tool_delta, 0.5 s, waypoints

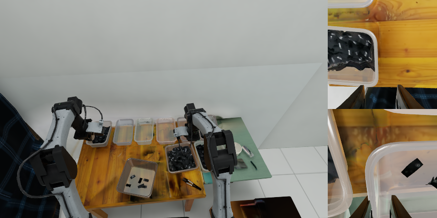R 127 836 533, -1 99 12, -9 -12 99, 21. L -403 727 485, 6 99 11, 5 10 -99, 32. Camera 887, -2 74 68, 100 3 0

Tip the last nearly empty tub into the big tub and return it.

R498497512502501500499 L500500500500500500501
